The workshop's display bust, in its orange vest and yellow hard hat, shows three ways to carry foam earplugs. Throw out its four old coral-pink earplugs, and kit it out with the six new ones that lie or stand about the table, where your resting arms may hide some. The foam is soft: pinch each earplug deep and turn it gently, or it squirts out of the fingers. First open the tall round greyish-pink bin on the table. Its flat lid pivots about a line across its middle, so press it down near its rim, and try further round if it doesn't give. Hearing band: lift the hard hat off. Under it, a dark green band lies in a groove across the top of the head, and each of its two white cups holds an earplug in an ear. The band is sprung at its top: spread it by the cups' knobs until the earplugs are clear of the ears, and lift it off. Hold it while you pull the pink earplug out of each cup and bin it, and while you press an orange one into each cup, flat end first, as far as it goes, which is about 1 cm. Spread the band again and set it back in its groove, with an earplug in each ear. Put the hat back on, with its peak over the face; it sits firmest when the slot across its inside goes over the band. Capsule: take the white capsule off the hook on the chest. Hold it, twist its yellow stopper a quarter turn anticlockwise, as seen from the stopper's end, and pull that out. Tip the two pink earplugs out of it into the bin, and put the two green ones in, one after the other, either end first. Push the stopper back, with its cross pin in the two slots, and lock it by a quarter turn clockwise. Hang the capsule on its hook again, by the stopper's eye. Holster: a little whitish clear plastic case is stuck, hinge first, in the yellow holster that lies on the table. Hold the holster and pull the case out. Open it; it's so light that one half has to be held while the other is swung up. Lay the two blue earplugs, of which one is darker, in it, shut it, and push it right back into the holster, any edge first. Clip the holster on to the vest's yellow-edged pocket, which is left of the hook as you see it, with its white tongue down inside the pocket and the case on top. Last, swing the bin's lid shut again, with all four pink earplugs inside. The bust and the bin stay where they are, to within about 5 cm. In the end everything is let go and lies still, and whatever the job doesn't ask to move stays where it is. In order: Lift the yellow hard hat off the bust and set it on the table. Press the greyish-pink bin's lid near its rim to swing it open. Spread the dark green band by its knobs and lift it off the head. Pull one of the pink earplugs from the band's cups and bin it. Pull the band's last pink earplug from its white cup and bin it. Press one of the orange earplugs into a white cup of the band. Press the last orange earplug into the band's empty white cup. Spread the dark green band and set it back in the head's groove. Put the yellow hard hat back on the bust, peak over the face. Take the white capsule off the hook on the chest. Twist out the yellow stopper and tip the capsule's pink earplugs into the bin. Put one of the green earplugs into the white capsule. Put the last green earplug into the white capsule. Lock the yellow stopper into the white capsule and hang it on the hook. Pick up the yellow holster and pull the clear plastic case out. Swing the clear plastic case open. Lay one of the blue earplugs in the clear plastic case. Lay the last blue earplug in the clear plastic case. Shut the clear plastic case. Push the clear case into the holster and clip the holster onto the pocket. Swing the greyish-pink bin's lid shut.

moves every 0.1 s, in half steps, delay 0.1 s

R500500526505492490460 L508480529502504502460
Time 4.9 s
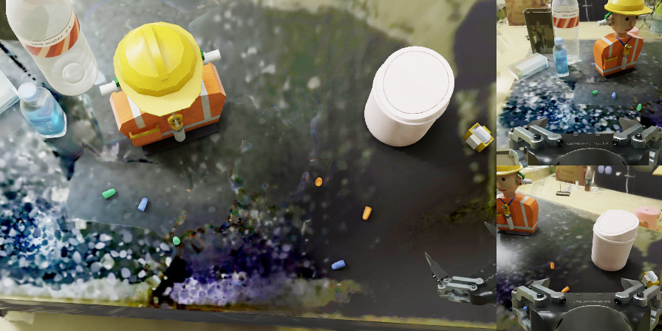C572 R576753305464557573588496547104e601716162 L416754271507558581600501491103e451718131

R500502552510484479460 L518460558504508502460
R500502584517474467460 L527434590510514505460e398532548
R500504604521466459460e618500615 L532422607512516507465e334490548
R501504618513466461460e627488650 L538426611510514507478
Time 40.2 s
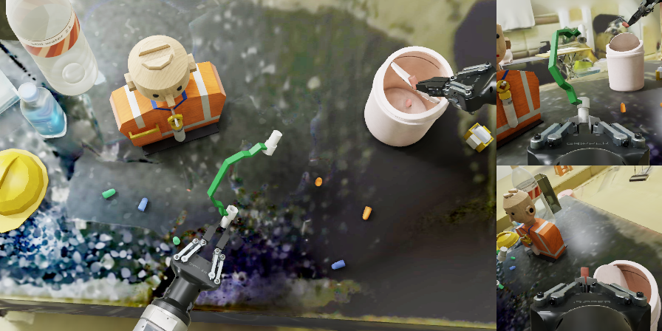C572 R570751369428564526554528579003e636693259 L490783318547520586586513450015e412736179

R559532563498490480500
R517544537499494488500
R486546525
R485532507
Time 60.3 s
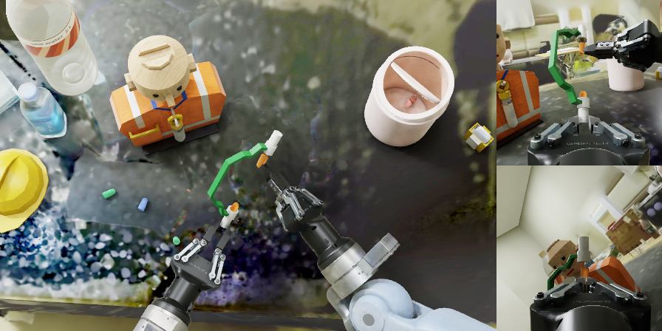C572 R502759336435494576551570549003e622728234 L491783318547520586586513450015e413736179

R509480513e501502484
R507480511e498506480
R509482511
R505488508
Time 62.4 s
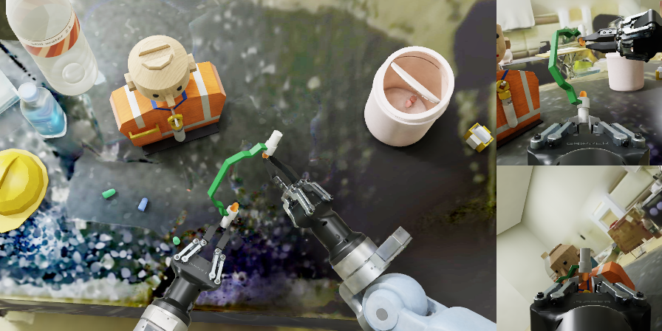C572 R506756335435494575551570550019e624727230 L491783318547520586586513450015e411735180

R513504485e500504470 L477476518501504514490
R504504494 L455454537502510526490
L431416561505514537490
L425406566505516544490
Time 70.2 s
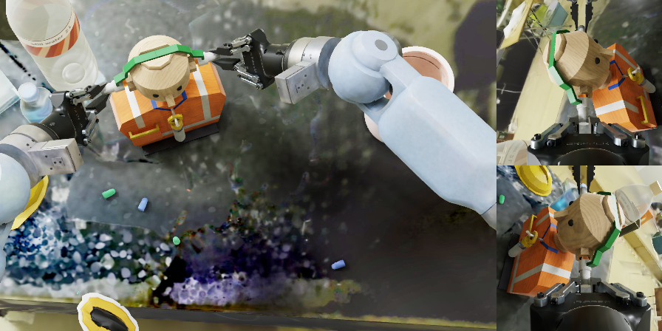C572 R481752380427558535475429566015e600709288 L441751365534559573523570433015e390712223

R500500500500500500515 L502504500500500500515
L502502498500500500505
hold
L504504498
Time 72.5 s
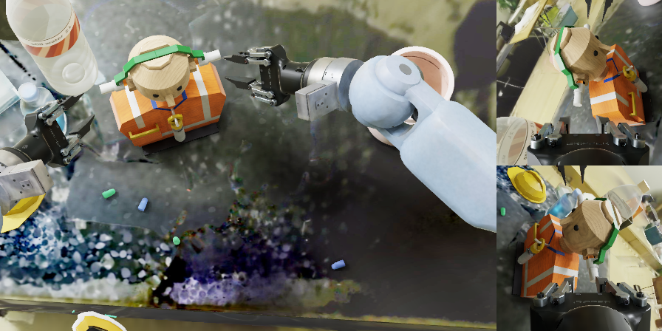C572 R487752369425552542496434575031e609715275 L431751355537553576542563435040e386711208

R474576390467538540500 L393580452492468453500e512524425
R471574406467540542500e485598383 L393578452492468451500e519530435
R465578433465542541500e454600390 L391576454494466451500
R463578461463544543500 L391576454494468451500
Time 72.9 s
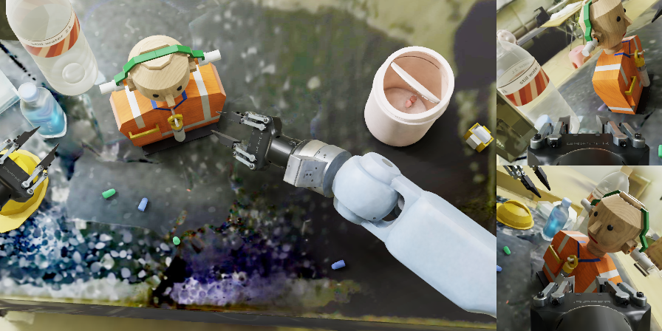C572 R481768352426540554538459583031e607732255 L410766346537543582575538446040e388715196

R463576491465542539500 L395576454492468451500
R463580507465542537500 L395576454492468453500
R471564514474534530500 L413562459495474462500
R479556508478526522500 L424554466494478467500
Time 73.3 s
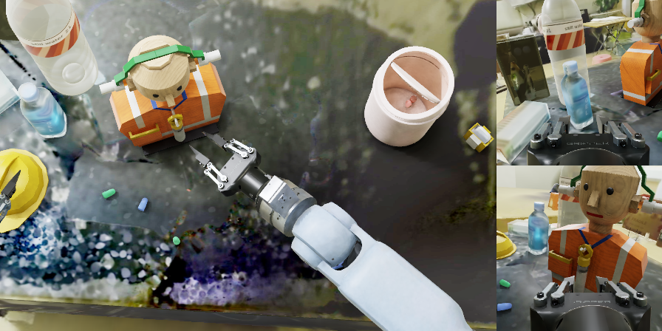C572 R473780352432535565565489575031e593744242 L393778338533536587592510461040e392720191

R493530508489514511500 L457526483497488484500e518520499
R498512500496504504500 L482508495e510512499
R504502502 L498494502
L500496502
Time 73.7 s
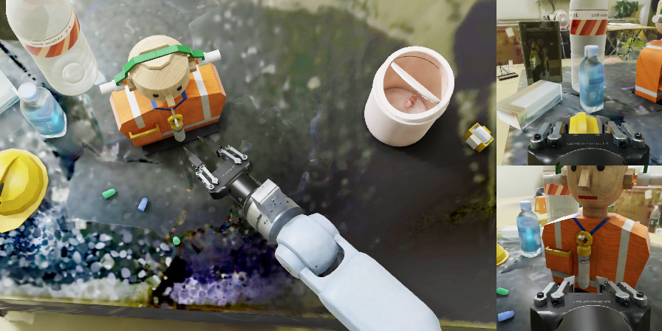C572 R472785353435534568572499569031e586748239 L386784335530534589595500468040e395723191

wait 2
L503508510
L505518518500502500500
L507518519
L501508512
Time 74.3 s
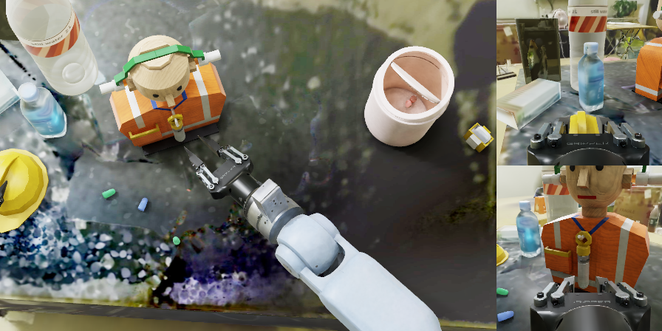C572 R472785353435534568572499569031e586748238 L387786337531534589594500467040e396725193

L501506510502502500500
L501508510
L501510510
L503508510500502500500
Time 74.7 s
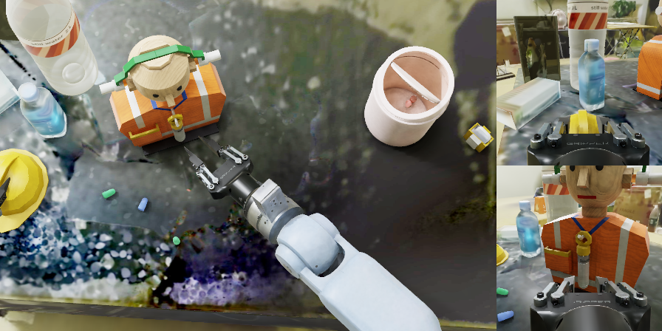C572 R472785353435534568572500569031e586748238 L387789339532534589594500466040e397726196

L503506510
L501506510
L501506508
L502504504500502500460
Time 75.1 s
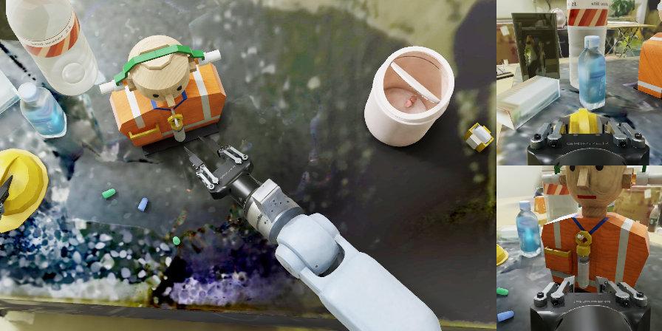C572 R472785353435534568572500569031e586748238 L388790341532534588594500466040e398727198

L500498502500502500460
L500498502500500500473
L500500502500500500487
L498498502502500500487
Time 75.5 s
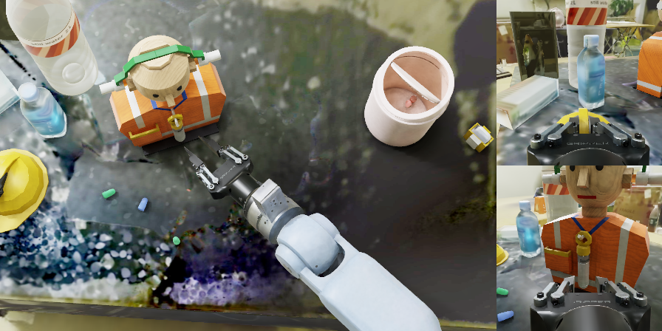C572 R472785353435534568572500569031e586748238 L388790341533534588594500465014e398727199

L498498502502500500487
hold
hold
hold
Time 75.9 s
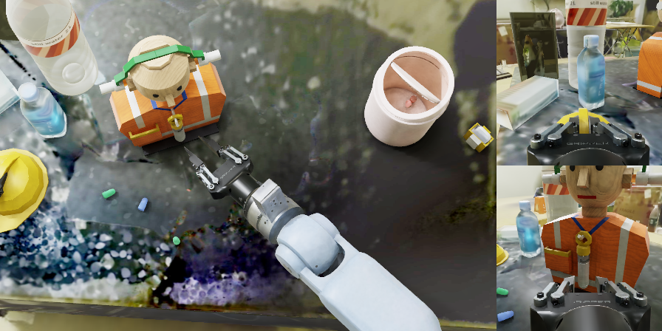C572 R472785353435534568572500569031e586748238 L388790341533534588594500465014e398727199

hold
L500472500
L502444500
L514418499502496500490
L528408500504494500490
L563402493502492500490
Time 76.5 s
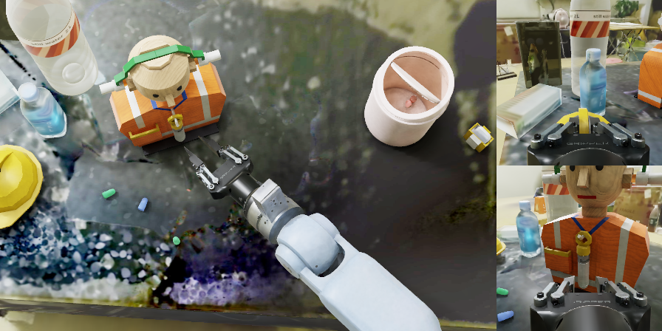C572 R472785353435534568572500569031e586748238 L388781340530535589595499468014e396724193

L579392490502488500490
L595380487506488500490e511494433
L595382485504488500490e520506443
L595382487504488500490
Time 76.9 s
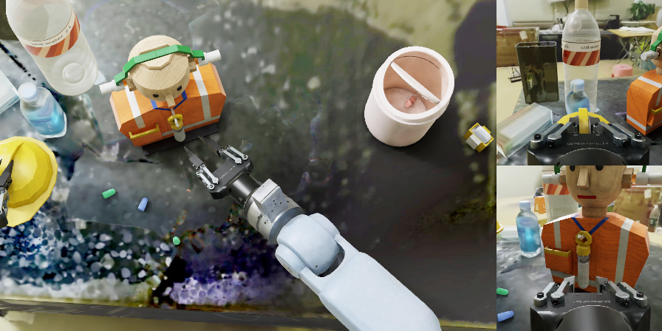C572 R472785353435534568572500569031e586748238 L401763338519536591598499479014e396721180

L593378491506486500490
L596380501506484498490
L600384508506484498490
L602384524506484500490
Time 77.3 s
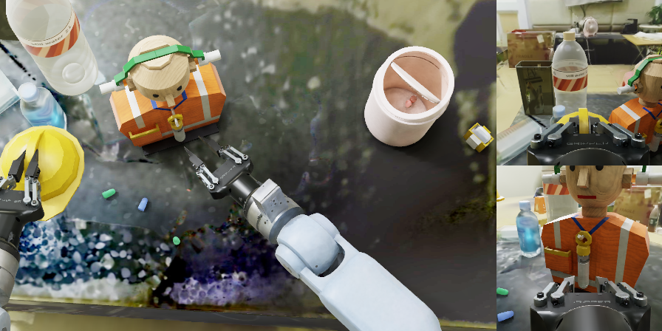C572 R472785353435534568572500569031e586748238 L417743336506537593600500494014e401726179

L604388536506484500490e536554601
L604394554508482499490e508524637
L601406566508482501490
L600426580506484502490
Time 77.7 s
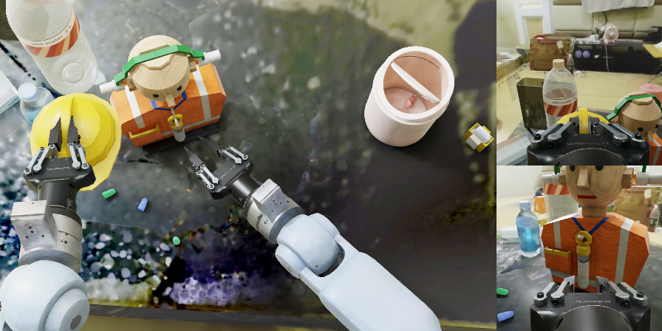C572 R472785353435534568572500569031e586748238 L435725344490536593599500510014e409735200

L593438591504482500490e552496681
L585446597502480500490e579492671
L583448599504482500490
L570476584502484500490
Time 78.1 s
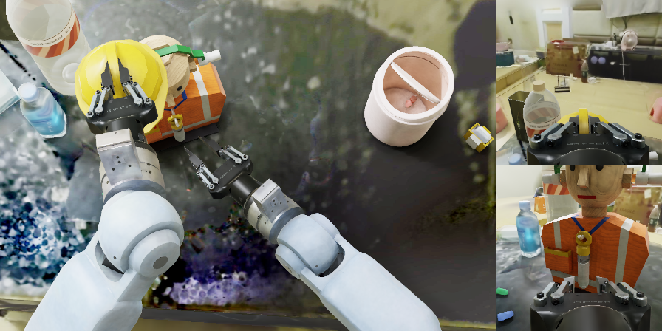C572 R472785353435534568572500569031e586748238 L455714365475534591596499526014e422735236

L553500568502484502490
L525534538500492502490e505476538
L509556513e463480505
L488546501
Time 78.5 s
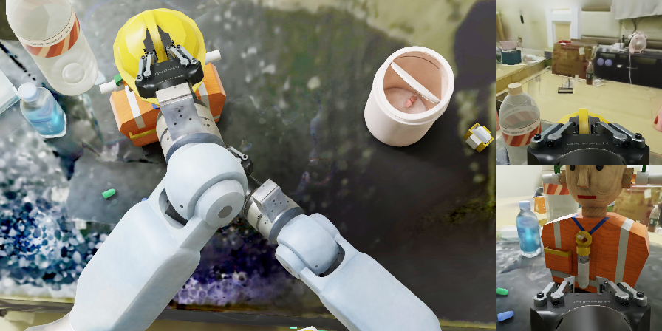C572 R472785353435534568572500569031e586748238 L462720373469535589594499533014e431733248

L500532500
L500524500
L496524500e476488500
L498512500e480486504
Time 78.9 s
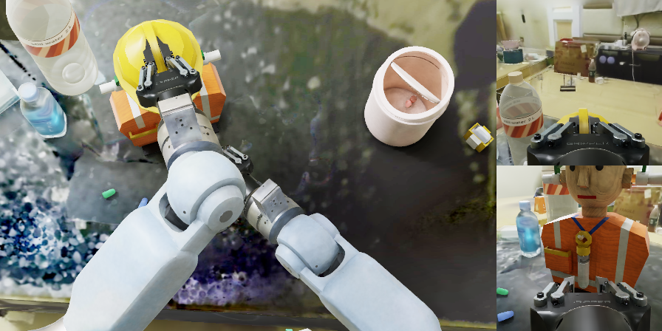C572 R472785353435534568572500569031e586748238 L462727373470535589595499532014e428733246

L496498500
L496498500500498500523
L496498500500498500523
L498498500500500500519
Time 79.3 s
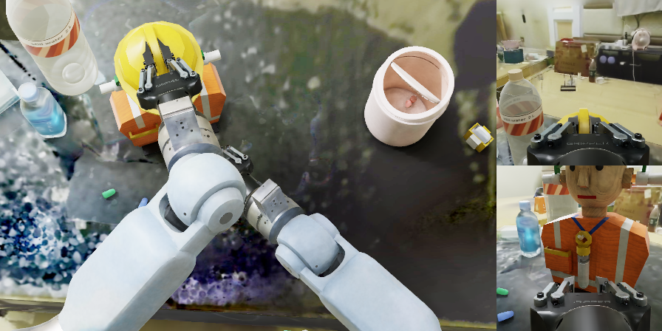C572 R472785353435534568572500569031e586748238 L462727374469534589594500533030e426731246

L500498500500500500506
hold
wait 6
R489506509 L500486494
R478512520 L503472488
